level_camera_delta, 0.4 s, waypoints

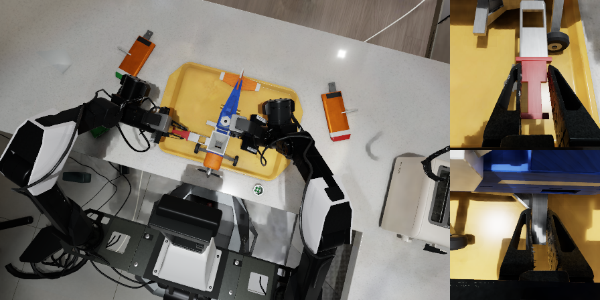R 38 776 119, -59 78 20, 32 0 95, 13. L -130 756 114, 81 53 -25, -30 -1 -96, 21. Camera 810, -1 100 9, 100 1 0

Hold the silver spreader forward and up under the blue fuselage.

R496497487500500500487 L500500500500500500479
